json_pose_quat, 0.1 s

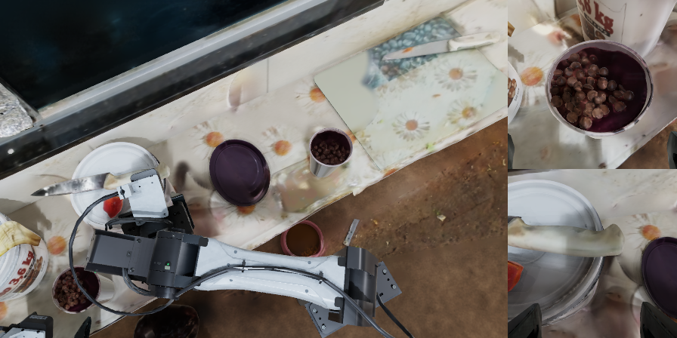R 331 52 245, 71 -9 -70, -14 -99 -1, 63. L 233 307 167, 68 -41 -61, -54 -84 -2, 98. Camera 100 -27 957, 28 -15 -95, -46 -89 0
{"right": {"position": [0.331, 0.052, 0.245], "rotation": [0.022, 0.919, -0.064, 0.389], "gripper": 0.063}, "left": {"position": [0.233, 0.307, 0.167], "rotation": [0.113, 0.860, -0.255, 0.427], "gripper": 0.098}}

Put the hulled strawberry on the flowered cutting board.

{"right": {"position": [0.340, 0.076, 0.246], "rotation": [0.042, 0.902, -0.089, 0.420], "gripper": 0.057}, "left": {"position": [0.233, 0.301, 0.171], "rotation": [0.130, 0.848, -0.256, 0.446]}}
